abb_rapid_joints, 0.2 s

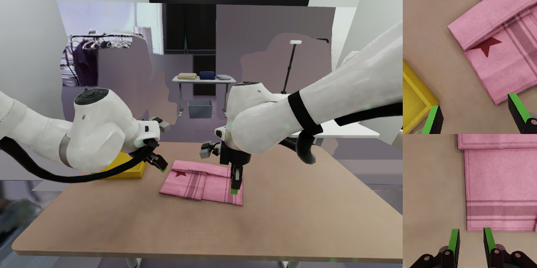R joints 29 2 13 -128 0 130 -35, 390 -64 79, 0 0 -100, 98 -20 0, 36. L joints -20 -16 -1 -157 0 171 15, 469 220 110, 45 -19 -87, -54 -84 -10, 87. Camera -45 64 498, 89 -2 -45, -2 -100 2
T_ROB_R: MoveAbsJ [29.2,1.8,12.8,-128.5,-0.2,129.6,-34.8], vmax, fine, tool0;
T_ROB_R: g_MoveTo 35.7;
T_ROB_L: MoveAbsJ [-20.3,-15.9,-1.3,-157.3,-0.4,171.0,14.6], vmax, fine, tool0;
T_ROB_L: g_MoveTo 87.0;

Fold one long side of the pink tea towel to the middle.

T_ROB_R: MoveAbsJ [29.6,4.8,13.0,-130.6,-0.8,134.9,-33.0], vmax, fine, tool0;
T_ROB_R: g_MoveTo 35.9;
